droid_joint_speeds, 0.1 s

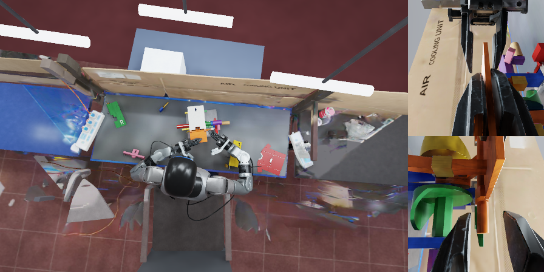R joints -5 -44 8 -3 -55 -51 -14, 256 -75 123, 49 87 2, -2 -2 100, 25. L joints -1 41 -32 -35 62 -15 -6, 206 -32 124, 50 -87 -1, 0 0 -100, 4. Camera 55 -72 1270, 15 2 -99, 15 -99 0

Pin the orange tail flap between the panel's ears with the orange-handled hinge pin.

[0.33, -0.27, -0.25, 0.06, -0.10, -0.25, -0.45, 0.69, 0.00, 0.00, 0.00, 0.00, 0.00, 0.00, 0.00, 1.00]
